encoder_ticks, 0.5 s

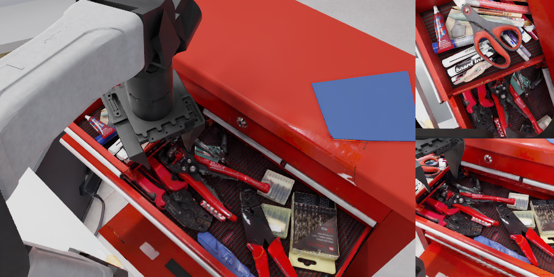R joints 19 76 63 -67 -9 -49, 213 64 121, 12 20 -97, 93 -37 4, 62. Camera 9 -192 605, 44 39 -81, 66 -75 0
2259,2910,2768,1282,1948,1487,62

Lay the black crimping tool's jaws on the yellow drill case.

2029,2875,2730,1248,1862,1278,62
